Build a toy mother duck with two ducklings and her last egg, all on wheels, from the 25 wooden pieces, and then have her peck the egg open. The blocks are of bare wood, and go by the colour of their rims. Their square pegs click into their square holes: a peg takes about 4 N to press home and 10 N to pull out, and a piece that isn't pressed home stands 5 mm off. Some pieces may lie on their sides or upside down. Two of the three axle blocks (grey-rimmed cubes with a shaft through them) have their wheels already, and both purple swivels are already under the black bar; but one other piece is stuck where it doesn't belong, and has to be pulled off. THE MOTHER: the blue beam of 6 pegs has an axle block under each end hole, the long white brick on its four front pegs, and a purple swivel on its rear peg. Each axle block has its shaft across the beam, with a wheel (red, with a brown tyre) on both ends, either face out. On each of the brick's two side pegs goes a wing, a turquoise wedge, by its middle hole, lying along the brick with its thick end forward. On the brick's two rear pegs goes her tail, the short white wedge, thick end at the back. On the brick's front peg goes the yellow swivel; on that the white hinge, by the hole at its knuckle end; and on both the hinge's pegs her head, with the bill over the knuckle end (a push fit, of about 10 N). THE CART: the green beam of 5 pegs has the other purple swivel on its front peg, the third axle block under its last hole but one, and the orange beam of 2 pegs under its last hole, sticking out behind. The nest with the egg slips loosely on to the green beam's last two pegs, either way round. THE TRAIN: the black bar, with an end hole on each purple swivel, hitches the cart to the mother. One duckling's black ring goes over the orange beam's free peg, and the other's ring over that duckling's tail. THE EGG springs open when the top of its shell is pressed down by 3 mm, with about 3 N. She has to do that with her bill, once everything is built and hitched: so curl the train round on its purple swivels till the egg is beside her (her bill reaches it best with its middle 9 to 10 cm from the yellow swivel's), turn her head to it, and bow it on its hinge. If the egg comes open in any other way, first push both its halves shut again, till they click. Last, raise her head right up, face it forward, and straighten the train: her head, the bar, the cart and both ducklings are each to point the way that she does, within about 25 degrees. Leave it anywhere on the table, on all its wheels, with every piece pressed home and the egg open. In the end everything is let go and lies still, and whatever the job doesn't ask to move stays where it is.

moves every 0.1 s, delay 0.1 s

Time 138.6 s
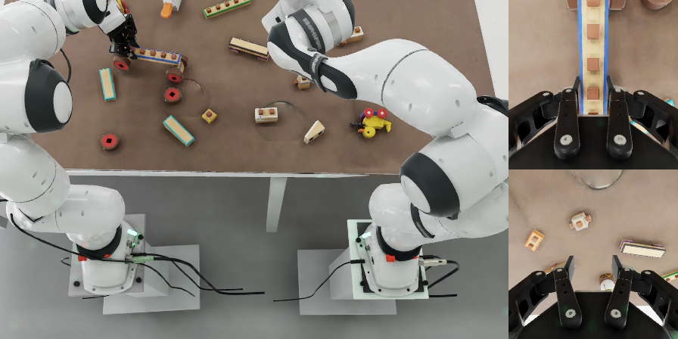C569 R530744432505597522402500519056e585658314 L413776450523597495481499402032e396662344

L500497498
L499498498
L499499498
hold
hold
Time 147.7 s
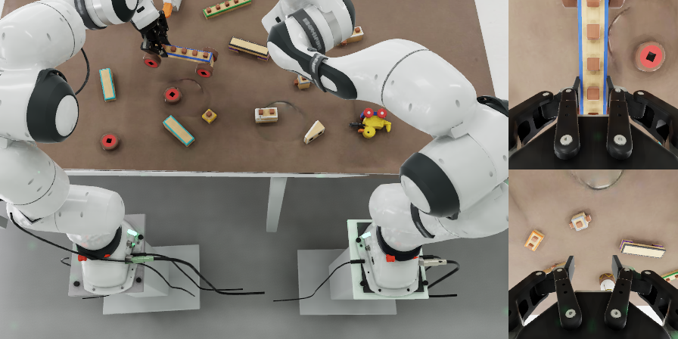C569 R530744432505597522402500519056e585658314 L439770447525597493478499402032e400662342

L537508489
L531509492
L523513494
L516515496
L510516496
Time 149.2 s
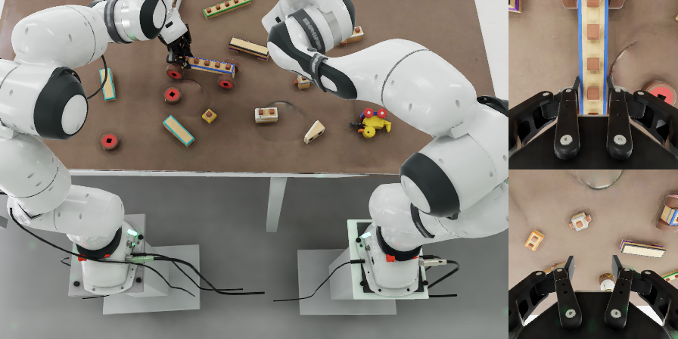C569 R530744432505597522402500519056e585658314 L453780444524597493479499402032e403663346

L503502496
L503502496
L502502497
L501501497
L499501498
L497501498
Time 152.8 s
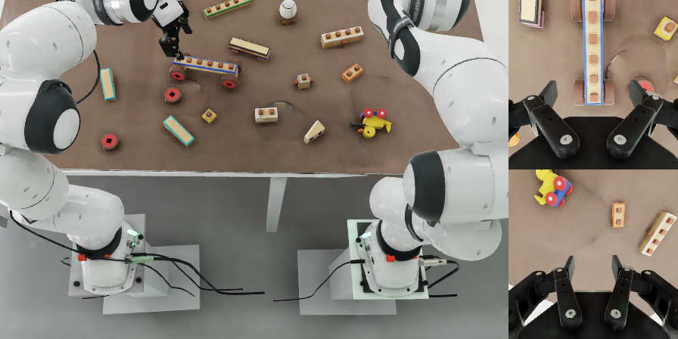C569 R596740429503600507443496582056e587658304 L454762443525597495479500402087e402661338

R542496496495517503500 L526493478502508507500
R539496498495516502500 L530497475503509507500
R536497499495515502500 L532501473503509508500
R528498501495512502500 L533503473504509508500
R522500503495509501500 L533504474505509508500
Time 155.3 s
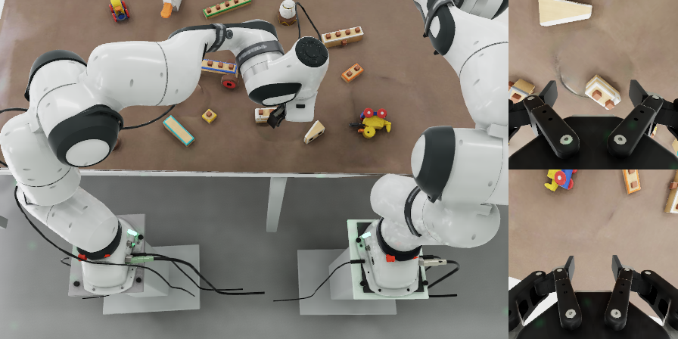C569 R617738428499600500467500594055e591657310 L525771394493599514428504431087e424668343

R500501497 L534507494503505506500
R500503497 L532507496503505506500
R500503498 L532506495503505505500
R500503498 L530505496503504505500
L526507499502503504500
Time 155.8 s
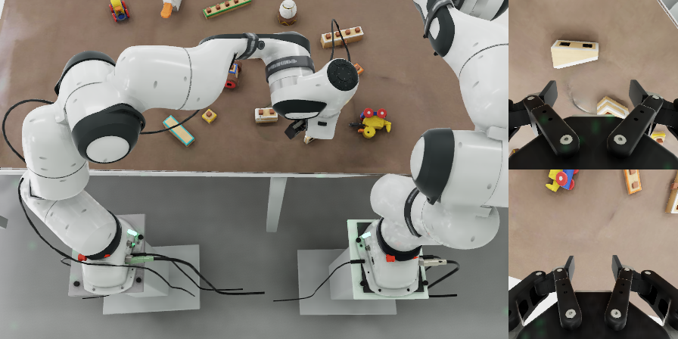C569 R617738427500600500467500594055e590657309 L536775388489598518422502438087e433673347

L521507502502503504500
L517507505502502503500
R500499502 L514506506502501503500
R500500502 L512505507502501503500
R500500502 L510503507502500503500
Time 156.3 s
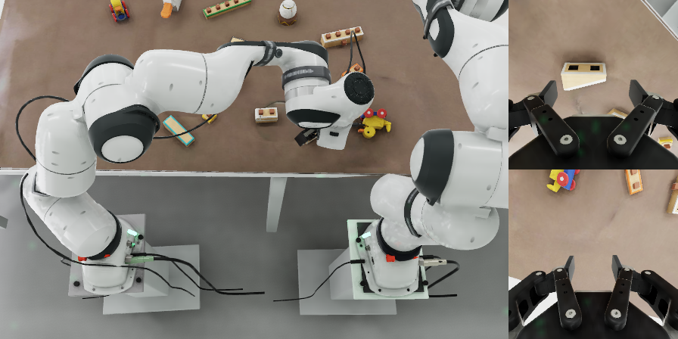C569 R617738426500600500467500594055e590657309 L543778384487597519419501441087e438678349

R500500502 L508504508502500502500
R500500502 L507505509502500502500
L505506511502499502500
L504504511502499502500
L504502511
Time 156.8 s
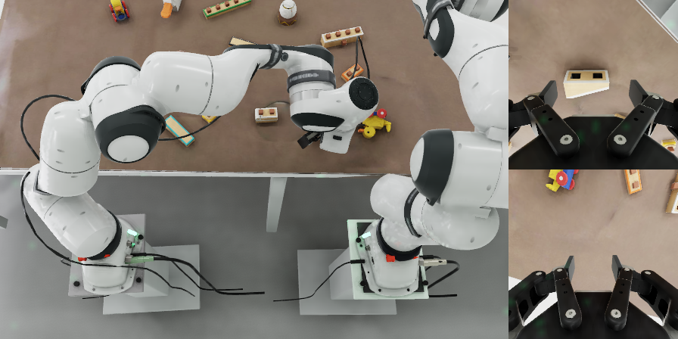C569 R617738427500600500467499594055e590657309 L544780384486597520418500443087e441680350

L503500511
L503498511
L503498511502499501500
L503498511502499501500
L503499509
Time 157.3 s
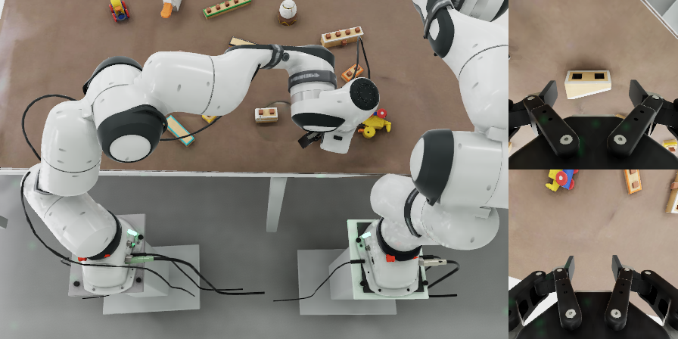C569 R617738427500600501467499594055e590657309 L545780385486597520418500443087e441680350

L502500506
L501501502
hold
hold
L500498498
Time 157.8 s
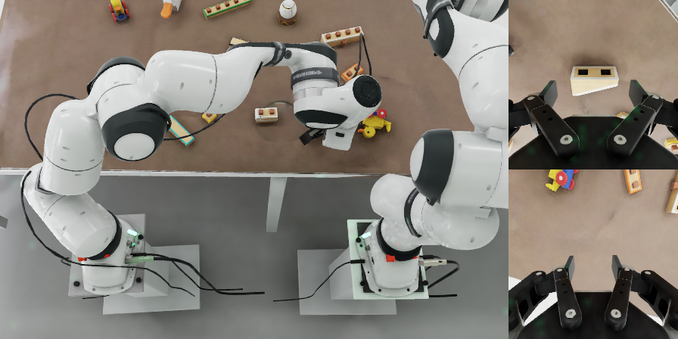C569 R617738427500600501467499594055e590657309 L545781387485597521419500442087e442682351

L499498498
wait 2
L498499501
L498499501
L498499501
L498499501
L498499501
L498499501
hold
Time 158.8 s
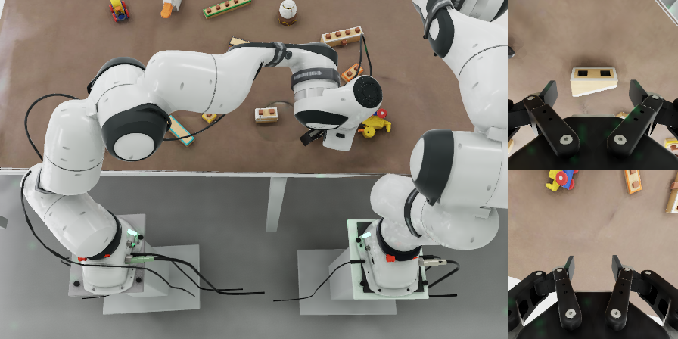C569 R617738427500600501467499594055e590657309 L546780386485597521419500442087e442682351

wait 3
L498502500
L497505501
L496511502
L496516503
L497516503
L500517503
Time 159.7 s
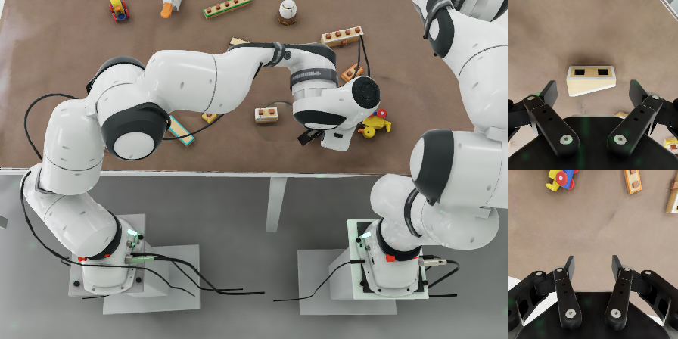C569 R617738427500600501467499594055e590657309 L544782387484596521419499442087e442682352

L502517503
L503517503
L504517503
L505516503
L505516504
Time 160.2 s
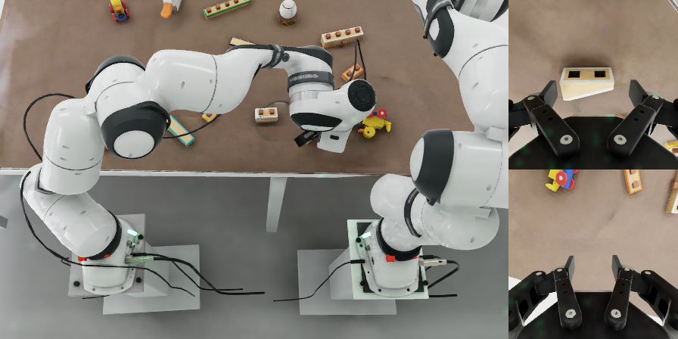C569 R617738427500600501467499594055e590657309 L542785387483596521418499442087e442682352

L506517504
L506515504
L506513503
L507511503
L507509503
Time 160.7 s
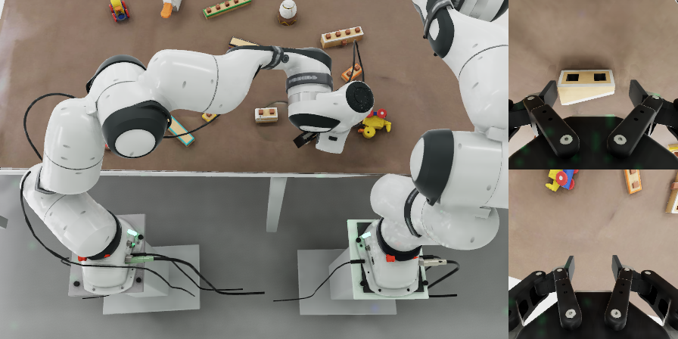C569 R617738427500600501467499594055e590657309 L542787388483596521418498442087e442682353

L507509503
L507509503
L506508502
L504506501
L503503500501500500460
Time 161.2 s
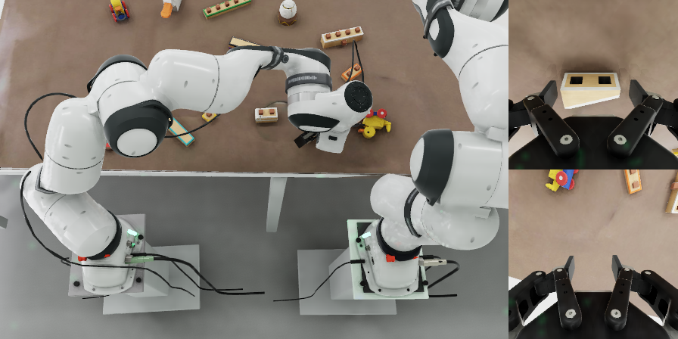C569 R617738427500600501467499594055e590657309 L543789389485597521419500442087e442683353

L502500499501500500460
L502498499501500500460
L501497499501500500460
L501498500500500500460
L500498501500500500460
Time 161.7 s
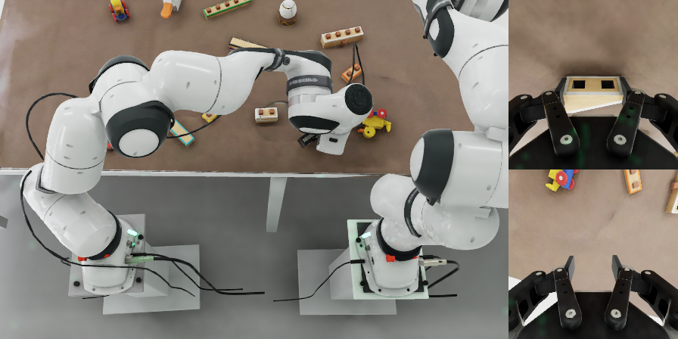C569 R617738427500600501467499594055e590657309 L544790388485596522418500442064e443684353

L500498501500500500460
L500498501
hold
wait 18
R494499501499501501494 L499495500
R488499503497502502494 L499491500
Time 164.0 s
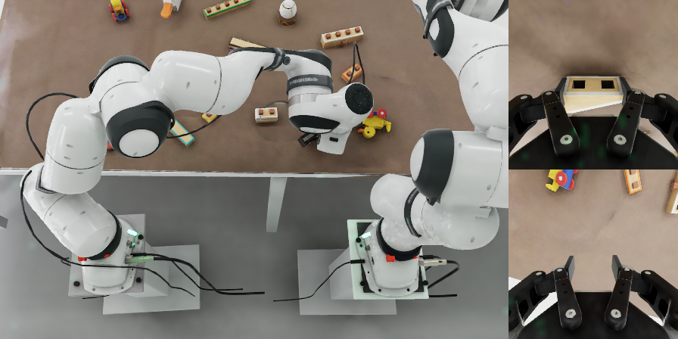C569 R617738427500600501467499594055e590657309 L544790389485596522419501442064e443683353

R473498505494505504494 L499482500
R462497507491507505500 L499474499
R462497506490508505500 L499473497
R459496508489508505500 L497472498500501501490
R458496508488509506500 L495473499501502501490
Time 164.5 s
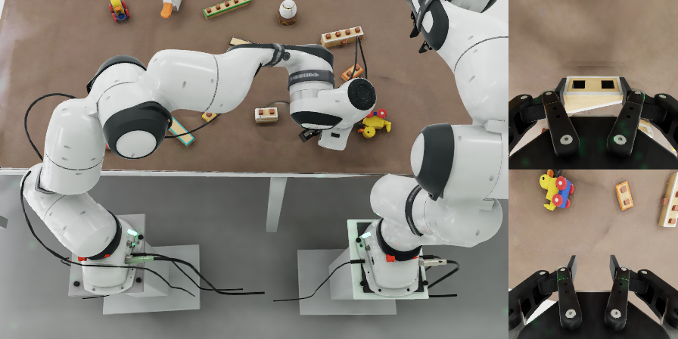C569 R606738429494600496471503596049e591657313 L544784390485596524418501442064e442682352

R454496508487510506500 L493473501501502501490
R465496506489508504500 L494480500
R464496507489508504500 L491482506503504501490
R462495506489509505500 L488483511506506502490
R456494506487510506500 L484483517509507503490
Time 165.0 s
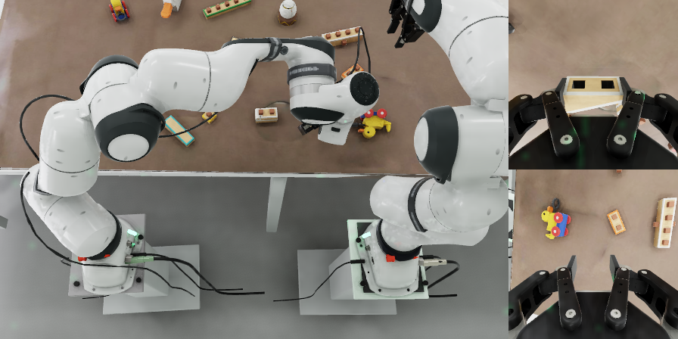C569 R592738432487598485478511597049e593657322 L543776392484595527417502445064e440679350

R466495505489508504500 L484487516509506503490
R464495506489508504500 L480487519510507503490
R462495507488509505500 L478487523512509504490
R456494507487510505500 L476486527514510504490
R466495505489508504500 L480489521511508502490
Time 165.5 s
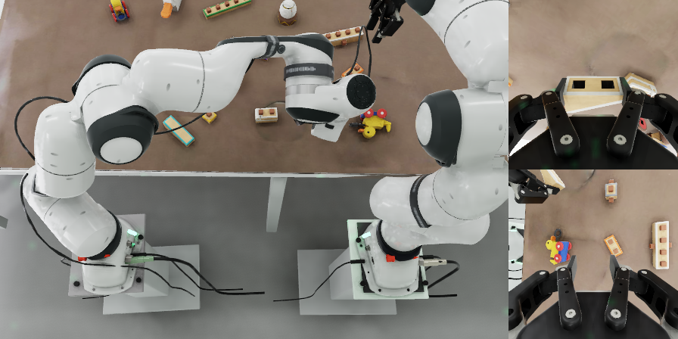C569 R577737434477595477486520597049e595658331 L539770398483591539412504452064e437677348

R464495506489508503500 L480489521511509502490
R462495506488508504500 L481488523512511502490
R456494506487509505500 L479487527514512502490
R465495505489507503500 L483490520511510501490
R464495506489508503500 L482490520511510502490
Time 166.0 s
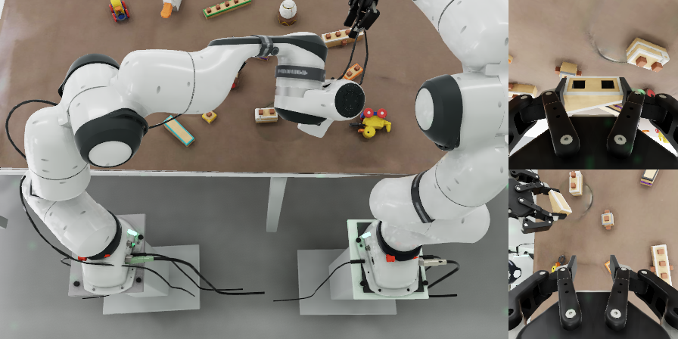C569 R562736437468590469492530595049e596660340 L533766407483583553408506461064e433673345

R462495506488508504500 L481489521512511502490
R456494506486509505500 L480487525514512502490
R466495504488507503500 L483491518511510502490
R465495506488507503500 L482490518511510502490
R462495506488508504500 L482489519511511502490
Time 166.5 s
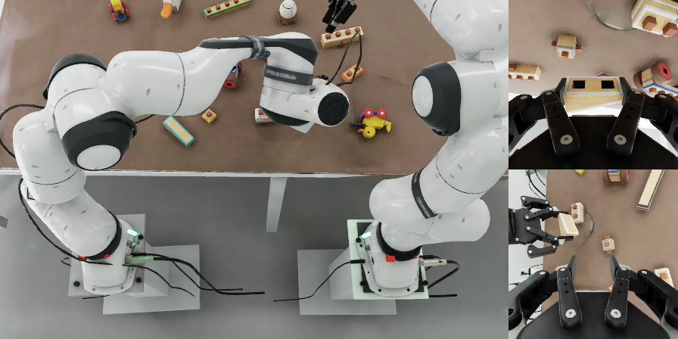C569 R549735439460584464497539592049e597663348 L528761415486575564405507470064e429670343

R456493506487509504500 L480487523513512503490
R466495504489506503500 L483491517510510502490
R464496504488506503500 L481490517510511502490
R461496504487507503500 L481488519512512502490
R457496504487508504500 L480487521513513503490
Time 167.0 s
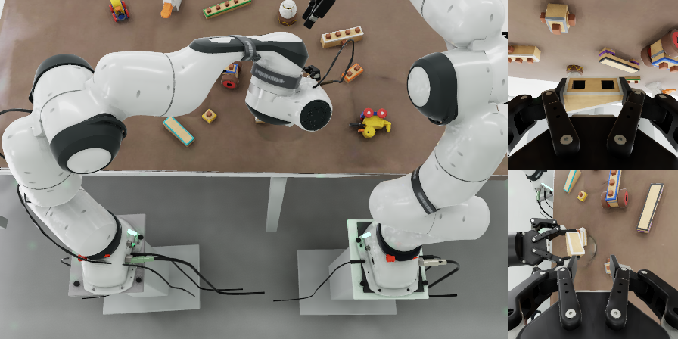C569 R534735443451576459502549587049e596667356 L523756424490564576402506482064e424667340

R458499502488507503500 L477486524514513503490
R463502501490505502500 L477486523514513502490
R469504501491505501500 L478488520513512502490
R479503501494504500500 L483494510509509500490
R486503501496503500500 L486496506507508500490
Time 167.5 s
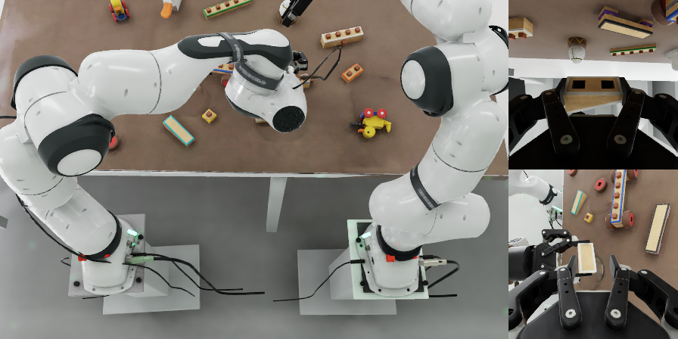C569 R520735443444569454504558581050e595670362 L516750435498549587400502497064e419665338

R492502500497503499500 L489496504506507499490
R493501499497502499500 L490496505506507499490
R494501498497502498500 L490497504505507499490
R494502497497502498500 L491499503504506499490
R494502497497502498500 L492500501503506499490
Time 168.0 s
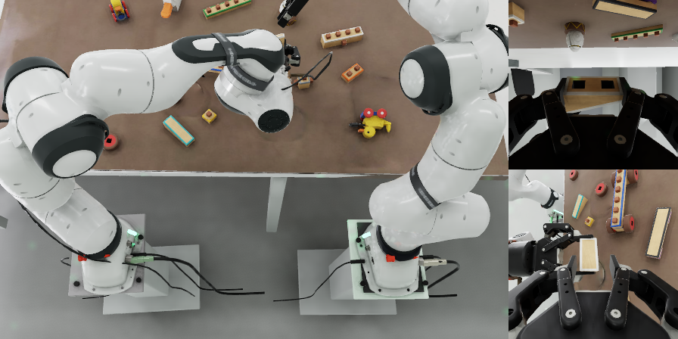C569 R518736443443567453504559581050e595671363 L513747440502541591400499503064e417664337

R495502498498502498500 L492500500503505498490
R495502498498502498500 L493500500503505498490
R496502498498502498500 L492501500503505498490
R497502498498502499500 L494502498502505498490
R498502499 L495504496501504498490
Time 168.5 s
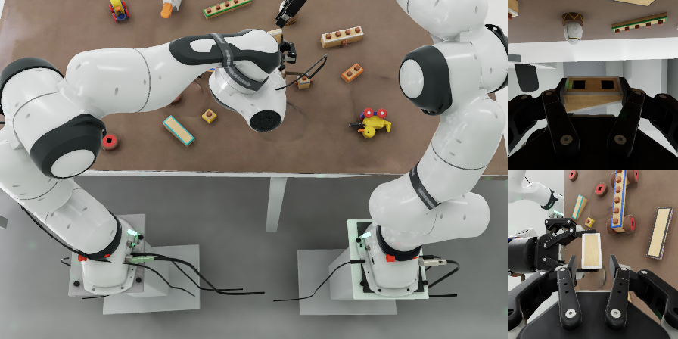C569 R517736443443567453505560580050e595671363 L511745442505537593400498506064e416663336

R499502499 L496504494500504498490
L497504494500503498490
L497504494499503497490
L497504494499503497490
L497504495499502498490
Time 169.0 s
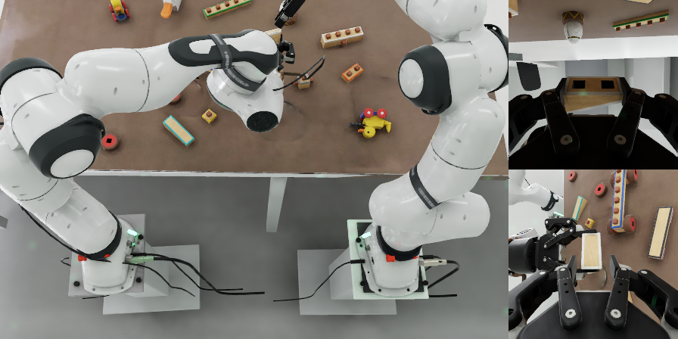C569 R516736443442567453506561579050e594671363 L511745442507536593400498508064e415663336

L497502496
L499500497
L501499498
L502500499
L502500500
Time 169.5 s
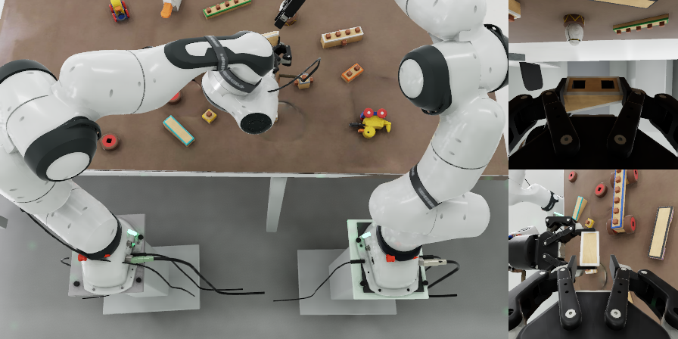C569 R516737443442567453506561579050e594671363 L510746441508537593400499509064e414662335

L502501501
L501501501
hold
hold
L501501501
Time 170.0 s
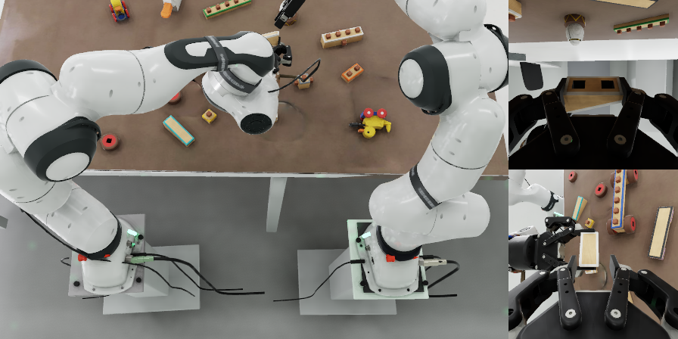C569 R516736443442567453506561579050e594671363 L510746441508537593400499509064e414662335

L502501501
L501501501
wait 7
R499501499
R498501497500499499500
R494504493
R490507489
R488511488
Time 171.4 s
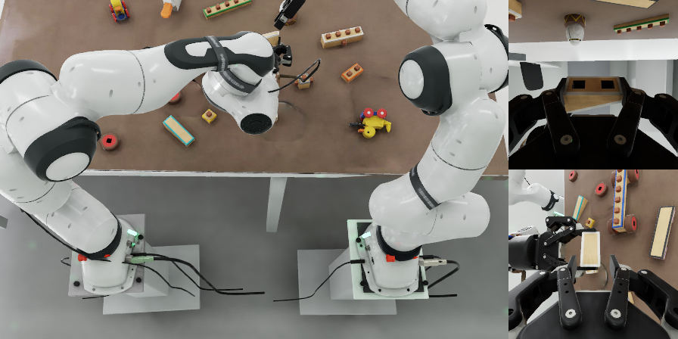C569 R516737442443567453506561579050e594671363 L510746441508537593400499509064e414662335

R487512488501499499500
R489511489
R491509491
R492508493
R493507494
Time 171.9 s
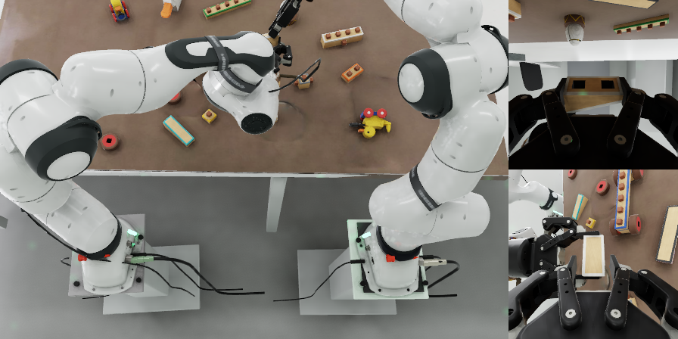C569 R512741438443568453507561579050e593670361 L510746441508537593400499509064e414662335

R493506495
R493506495
R492505495
R494503496
R495501498
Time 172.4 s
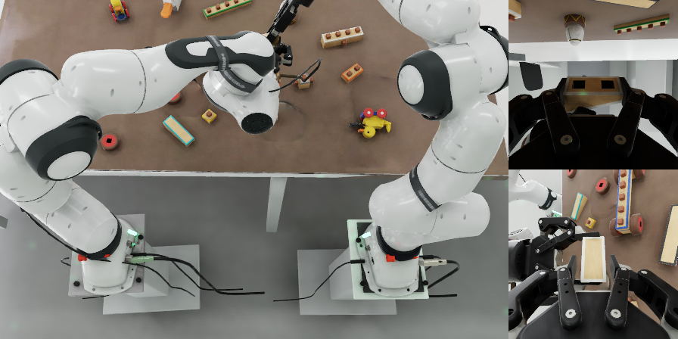C569 R511743436443568453507561579050e593669360 L510746441508537593400499509064e414662335

R496500499
R497499500
R497499500
R497499500
R497499500
R498499500
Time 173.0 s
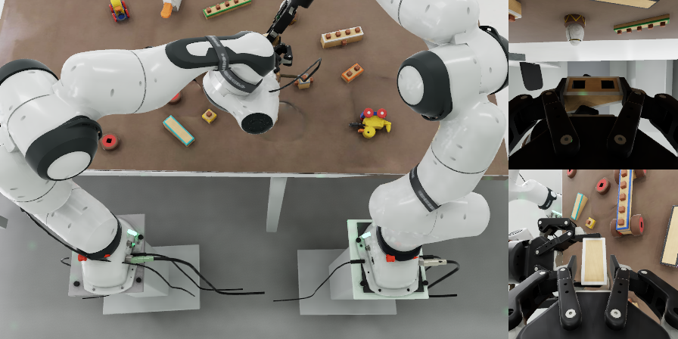C569 R510744436444568453507560579050e593669360 L510746441508537593400499509064e414662335

R499499500500499500460
R500500501500499500460
R501500502500500500460
R501499500499500500464
R500499499499499500468
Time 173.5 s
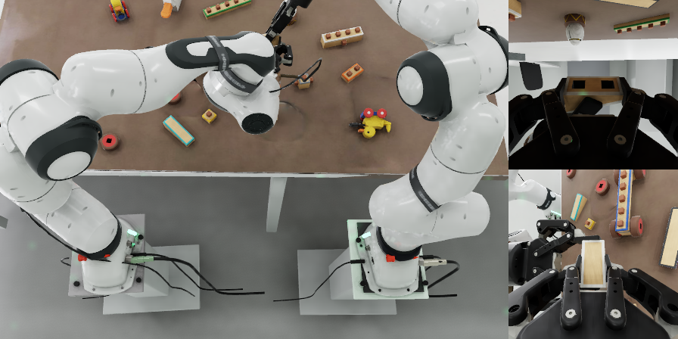C569 R509744436444568454506560580032e592669360 L510746441508537593400499509064e414663335

R500499499499499500468
R500499499499499500468
hold
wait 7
L499500500500500500524
L499500500500500500524
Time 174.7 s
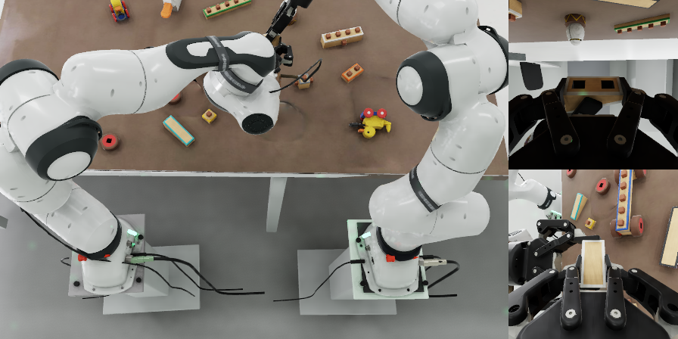C569 R510744436444568453506560580032e592669360 L511746441508537593400499509064e414663335

L499500500500500500524
R499500502 L499500500500500500516
R499503505
R500505505
R500505505
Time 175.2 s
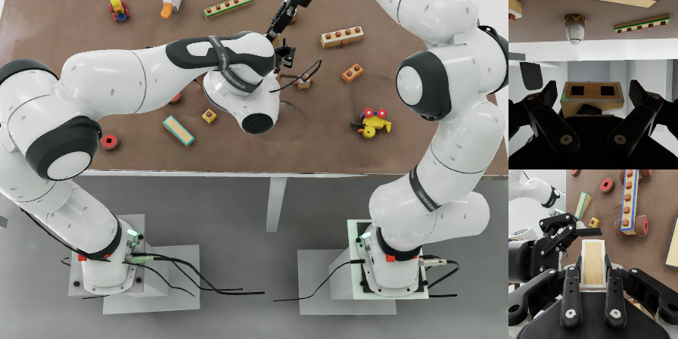C569 R510742435444567451504561579032e592669360 L510746441508537593400499509088e414663335

R500505505
R500504504
R500502503
hold
hold
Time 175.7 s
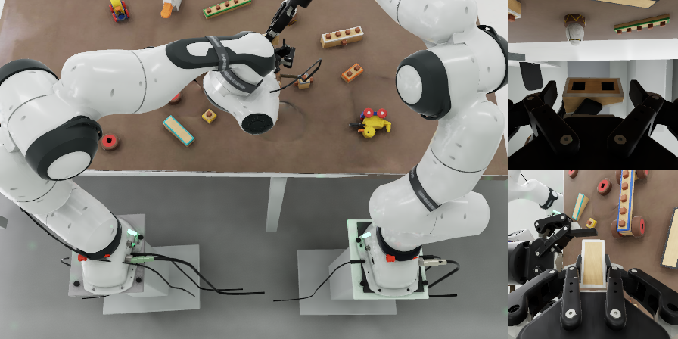C569 R509743436444567452505561579032e592670361 L510746441508537593400499509088e414663335

L500498497
L500497493
L499494484
L498491477
L497489476
L495487475
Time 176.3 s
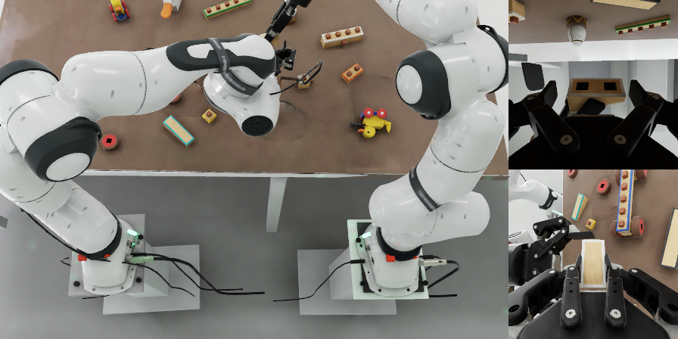C569 R509744436444567452505561579032e592670361 L511746439509537593401499510088e414662334

L492487476
L491488478
L491490479
L491491481
L492492484
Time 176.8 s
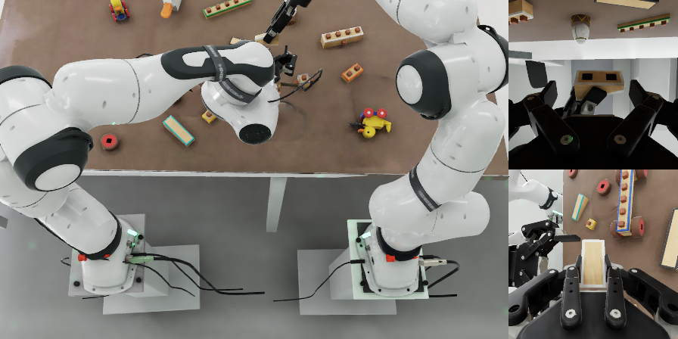C569 R509743436444567452505561579032e592670361 L511743434511536593401500512088e412661330

L492492485
L492492485
L492492485
L492493487
L492494489
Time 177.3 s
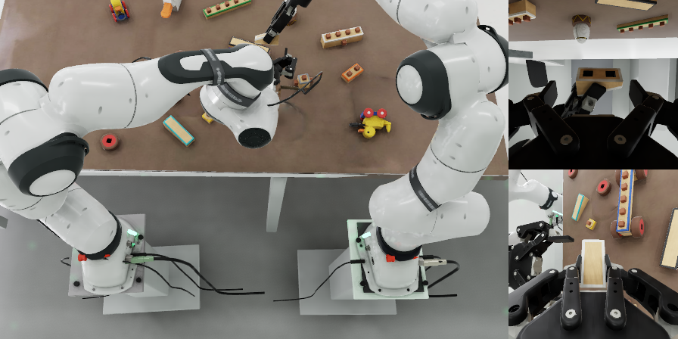C569 R509743436444567452505561579032e592670361 L511742431511536593401501512088e411661328

L492494491
L492495492
L492495492
L494495492
L496496494
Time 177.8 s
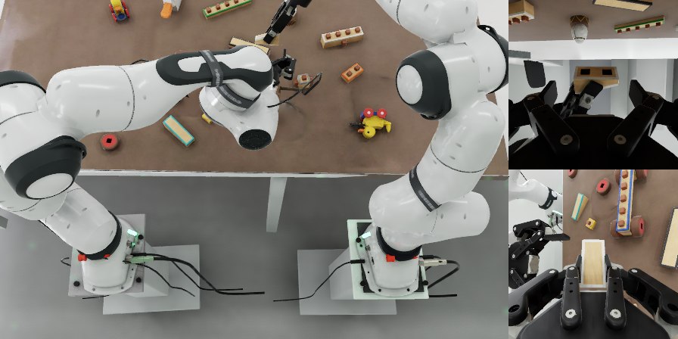C569 R509744436444568452506561579032e592670361 L510742430509536593400500510088e410660327

L497498497
hold
hold
L501502502
L501501502
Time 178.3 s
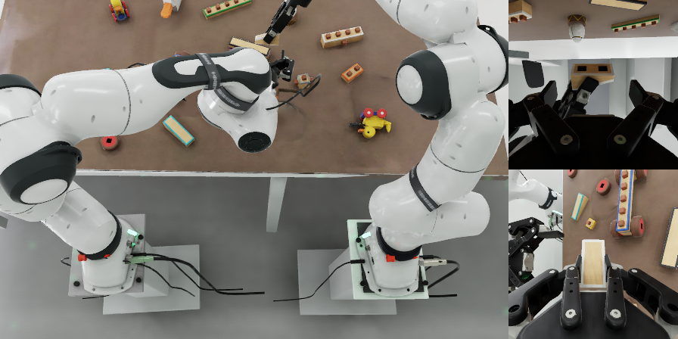C569 R509743436444568452506560579032e592670361 L509740428508536593400499509088e409660325

L501501502
L501501502
L501501502
L501501502
L501501502
L501501502
L502501502
L502501502
L502501502
L502501502
L502501502
L502501501
L502501501
L502501501
L502502501
L502502501
L502502500
L502502500
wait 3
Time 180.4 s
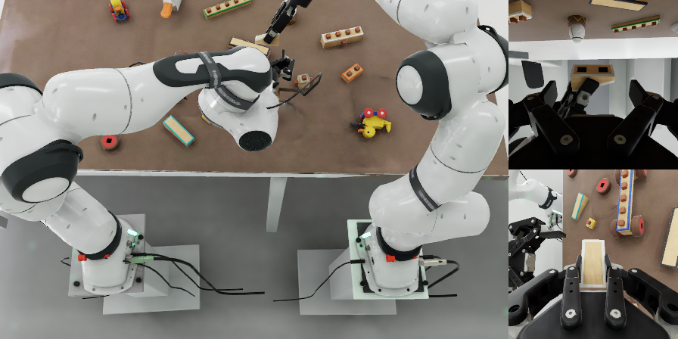C569 R510743436444568452506560579032e592670361 L509741429508537593400499509088e409660326

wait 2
R506502503502499500490
R511504506503499500490
R523508512507497500490
R533512517509495501490
R534512517510495502490
R536513518510494502490
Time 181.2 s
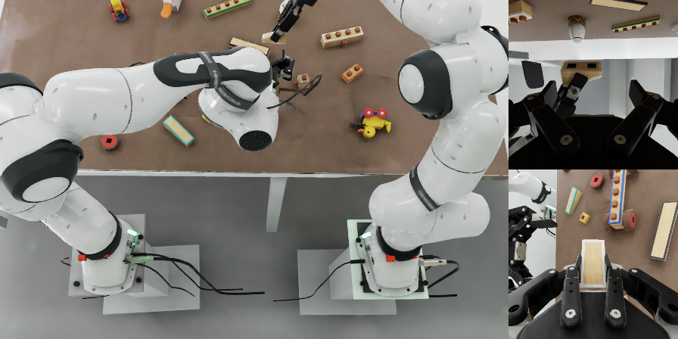C569 R516746440445571455505556583032e594670361 L509741429508537593400499509088e409660326

R537514519511494502490
R539514520512493501490
R530511515510494501490
R531511516510494501490
R532512517510494501490
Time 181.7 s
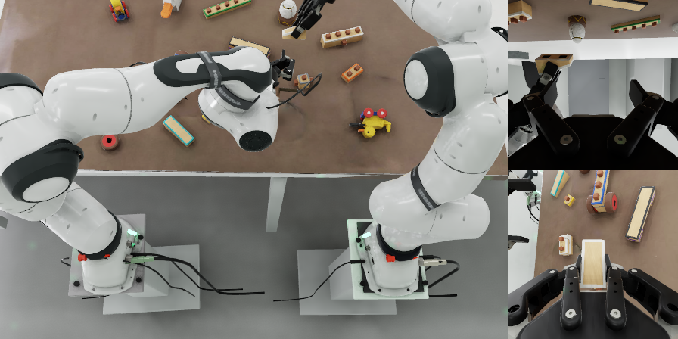C569 R529751447446575462500545589032e597670361 L509741429508537593400499509088e409660326

R537514519512493501490
R530511515509494501490
R531512516509494501490
R533513517510494501490
R537515520511493501490
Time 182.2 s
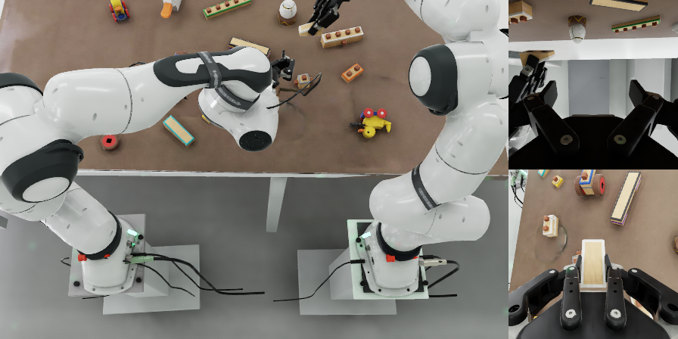C569 R542755453448579468494534594032e599670361 L509741429508537593400499509088e409660326

R529512516509494501490
R530513517509494501490
R531514519510493501490
R535517522511493501490
R528515518508494501490
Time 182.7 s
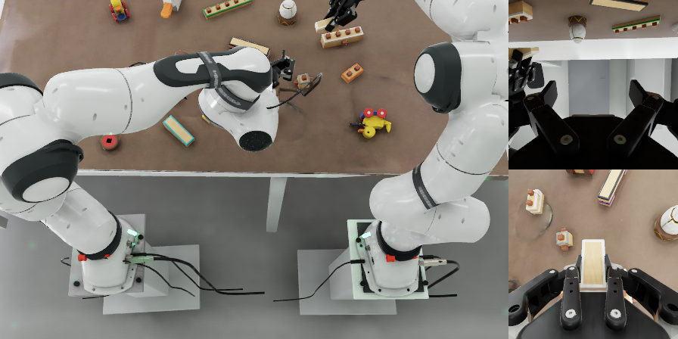C569 R555758460449583476489522597032e602670361 L509741428508537593400499509088e409660326

R530516519508494502490
R531518521509493502490
R535520525511492502490
R527518521508494501490
R524520519507494501490
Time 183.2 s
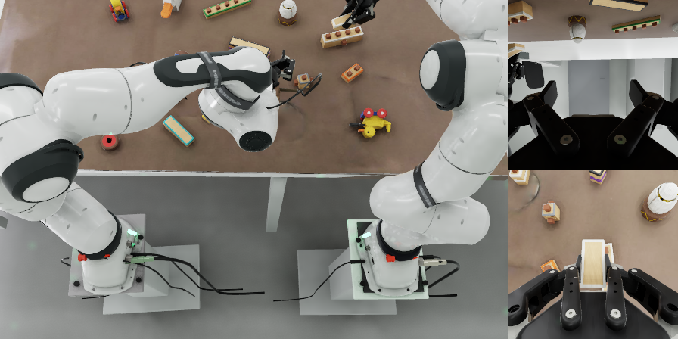C569 R568762466450585484483509598032e605670361 L509741428508537593400499509088e409660326

R520521517506494501490
R518521517506494501490
R516520515505495502490
R511520513504496501490
R507520510502497501490
